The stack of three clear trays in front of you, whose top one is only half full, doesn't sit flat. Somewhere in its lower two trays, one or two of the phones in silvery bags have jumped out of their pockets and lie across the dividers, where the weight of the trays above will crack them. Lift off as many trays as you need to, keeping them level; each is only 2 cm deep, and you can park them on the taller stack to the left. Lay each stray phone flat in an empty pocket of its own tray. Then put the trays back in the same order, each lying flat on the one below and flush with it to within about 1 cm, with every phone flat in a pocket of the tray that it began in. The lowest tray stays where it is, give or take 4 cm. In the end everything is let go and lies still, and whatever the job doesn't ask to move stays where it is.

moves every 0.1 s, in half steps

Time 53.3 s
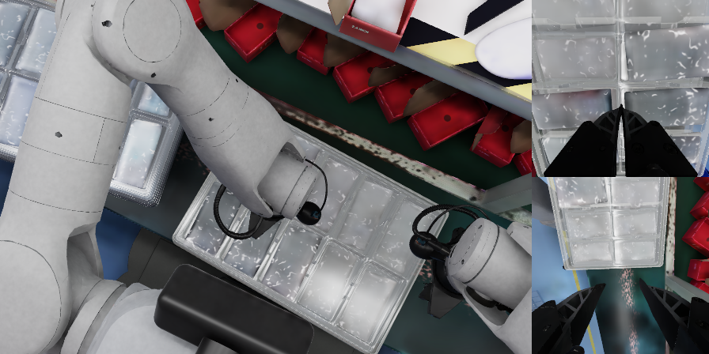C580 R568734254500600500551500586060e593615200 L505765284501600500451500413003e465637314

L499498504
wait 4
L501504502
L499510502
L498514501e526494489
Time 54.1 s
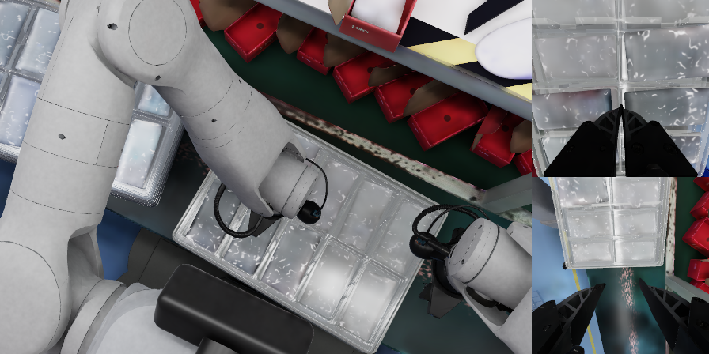C580 R568734254500600500551500586060e593615200 L505766284501600500451500413003e466636313

L499514498e533490485
L499506504
L499502504
L499502504
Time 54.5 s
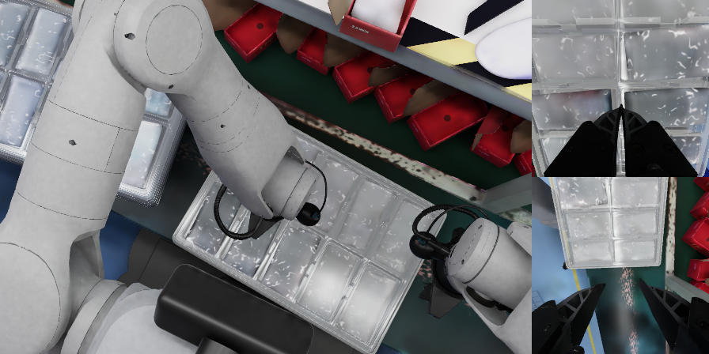C580 R568734254500600500551500586060e593615200 L505767284501600500450500413003e470635311

L499502504
L499502504
L499502504
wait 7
L501500502501500502514
L501500504501500502513
L501500502500500500509
L498500494
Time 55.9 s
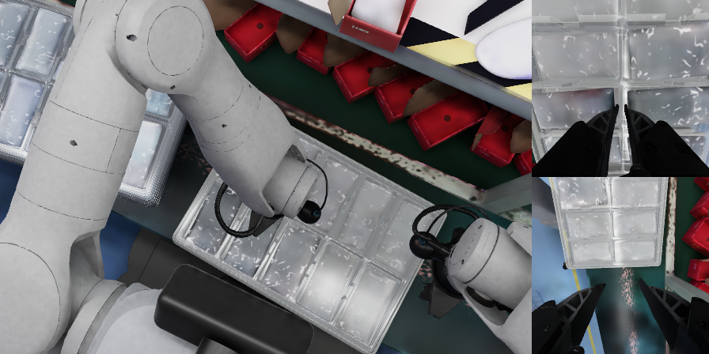C580 R568734254500600500551500586060e593615200 L505767285500600501450501413014e470635311

L498500494
hold
L501478498
L499456498
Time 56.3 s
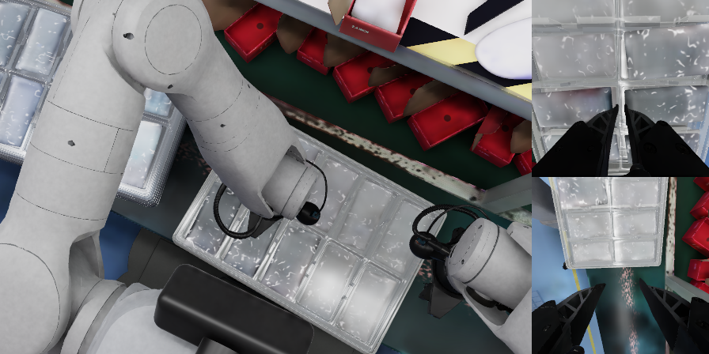C580 R568734254500600500551500586060e593615200 L504765284500600500450500413014e469632311

L501426504
L498410507
L481404522501498498540
L461406533501498498540
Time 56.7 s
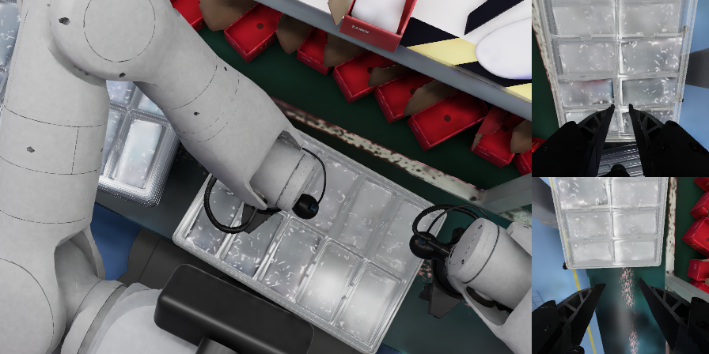C580 R568734254500600500551500586060e593615200 L501748285500600499450499413037e459619309

L431428551502498499540
L410448565502498499532
L394462569502496499520
L392466570501496498508
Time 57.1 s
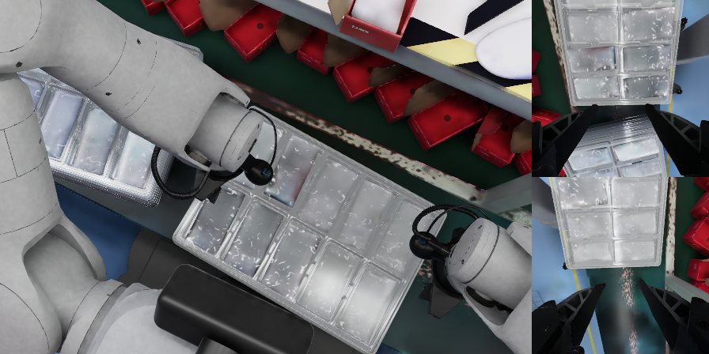C580 R568734254500600500551500586060e593615200 L482739297500600499450499414079e439607304

L392468568e380472461
L392468570e386478454
L405472562
L413474560
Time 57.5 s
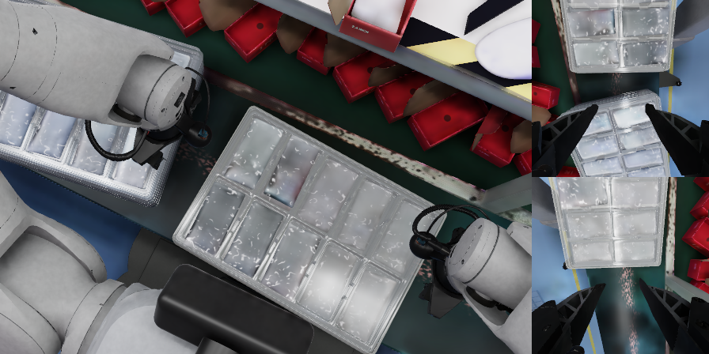C580 R568734254500600500551500586060e593615200 L464734308500600499450499413079e420602297

L434480548
L452484536
L470490520
L481494515e481502491
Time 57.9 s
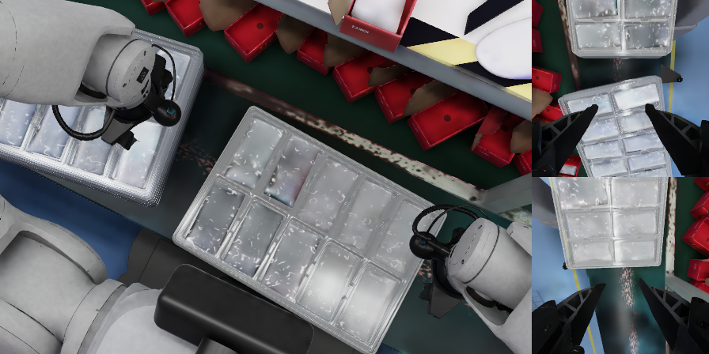C580 R568734254500600500551500586060e593615200 L453731315500600500451500413079e414600291

L492498508e487504497
L499498504
hold
hold
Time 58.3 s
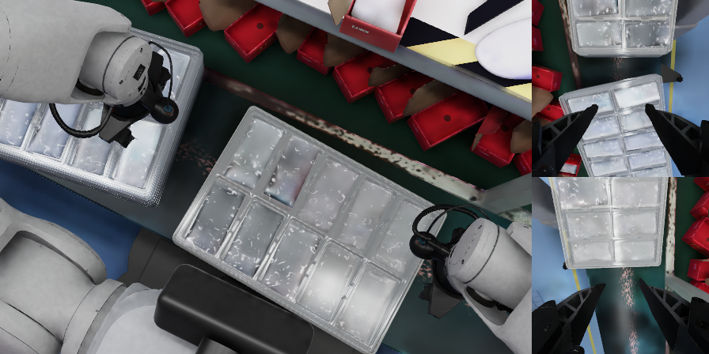C580 R568734254500600500551500586060e593615200 L452731316500600500451500413079e413600291

hold
hold
hold
hold
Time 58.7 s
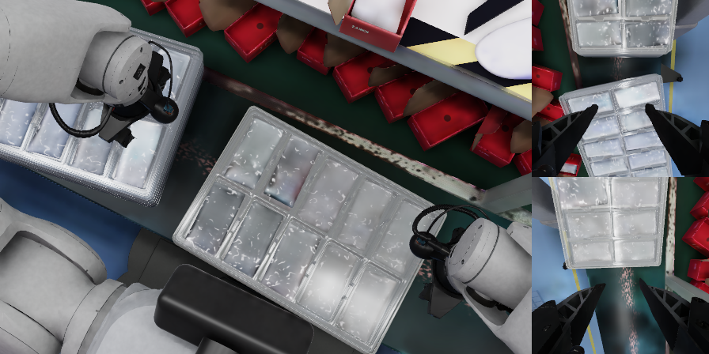C580 R568734254500600500551500586060e593615200 L452731316500600500451500413079e413600291

hold
hold
hold
hold
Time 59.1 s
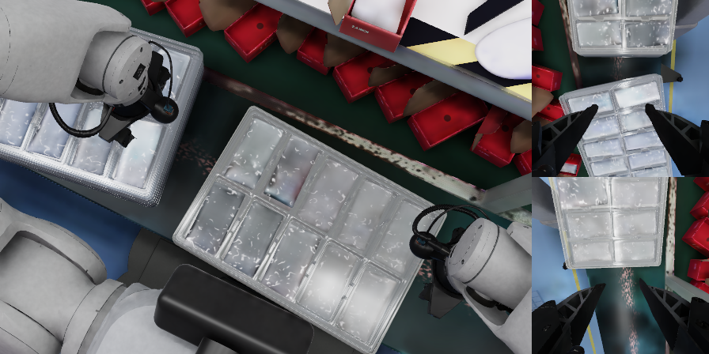C580 R568734254500600500551500586060e593615200 L452731316500600500451500413079e413600290

hold
hold
